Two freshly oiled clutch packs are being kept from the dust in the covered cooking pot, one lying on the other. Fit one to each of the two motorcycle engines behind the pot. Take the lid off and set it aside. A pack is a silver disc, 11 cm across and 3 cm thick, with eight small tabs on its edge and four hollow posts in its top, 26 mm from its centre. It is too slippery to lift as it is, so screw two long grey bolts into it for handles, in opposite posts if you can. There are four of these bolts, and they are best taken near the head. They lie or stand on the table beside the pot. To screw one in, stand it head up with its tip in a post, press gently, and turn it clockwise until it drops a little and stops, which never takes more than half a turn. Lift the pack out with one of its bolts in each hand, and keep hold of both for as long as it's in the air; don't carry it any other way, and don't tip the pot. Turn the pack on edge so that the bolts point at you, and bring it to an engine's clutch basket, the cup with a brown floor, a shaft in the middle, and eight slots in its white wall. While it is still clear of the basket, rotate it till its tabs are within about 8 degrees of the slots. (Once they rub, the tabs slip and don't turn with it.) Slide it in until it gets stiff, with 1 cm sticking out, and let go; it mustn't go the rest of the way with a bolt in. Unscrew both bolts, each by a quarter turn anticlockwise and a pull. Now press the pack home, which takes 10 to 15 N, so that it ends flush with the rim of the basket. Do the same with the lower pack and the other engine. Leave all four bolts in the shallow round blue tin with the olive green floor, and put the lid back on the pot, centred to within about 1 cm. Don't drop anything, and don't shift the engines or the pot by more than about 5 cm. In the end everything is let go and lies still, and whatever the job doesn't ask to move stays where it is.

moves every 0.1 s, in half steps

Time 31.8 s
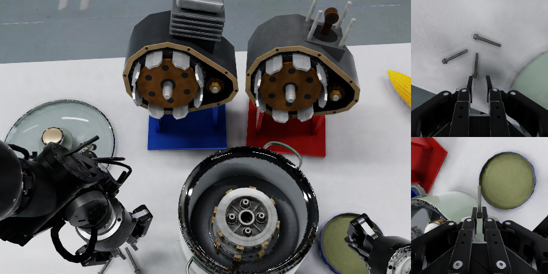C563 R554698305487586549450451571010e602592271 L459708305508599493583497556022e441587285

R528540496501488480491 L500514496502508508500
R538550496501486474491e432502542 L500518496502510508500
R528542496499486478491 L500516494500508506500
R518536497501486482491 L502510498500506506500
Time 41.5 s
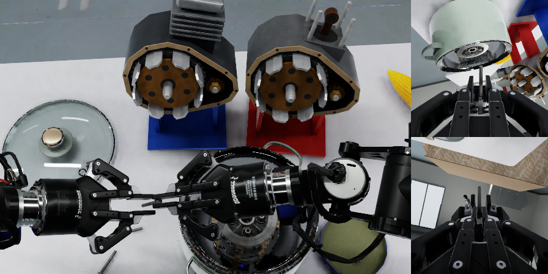C563 R472668311405532501493475596010e576606286 L470673311582555517496475597021e405587262

hold
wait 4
L486490497
L472480493
R520492497500504494491 L460486498498498506500
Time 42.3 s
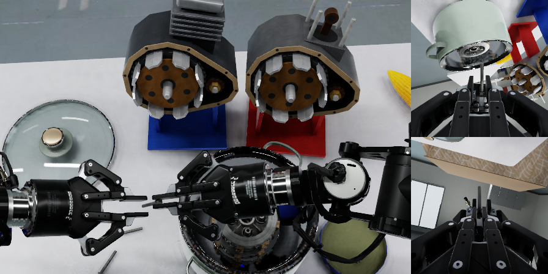C563 R473668310406533501493475597010e577604285 L467672310581556516497476597021e404586260

R540484494503508490491 L456498500495496514500
R556472495505510488491 L466516508495492518500
R564466493505512486491 L481528511493492520500
R566462494507514486491 L490536507491494520500
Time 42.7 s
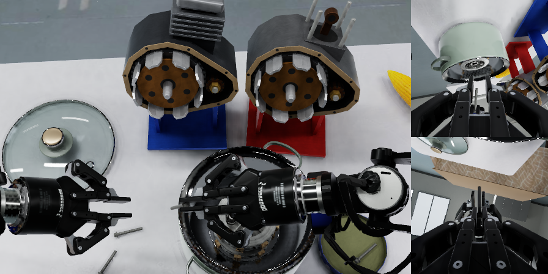C563 R484664308410542509497474597010e585594281 L461676311572567517495481598021e405584259

R540474498504508492491e539466474 L496522506495498512500
R542478498505508490491e540472472 L494524506495498514500e523488521
R560480495505512486491 L489532509493494520500e531488528
R562474495507512486491 L489532509493494520500
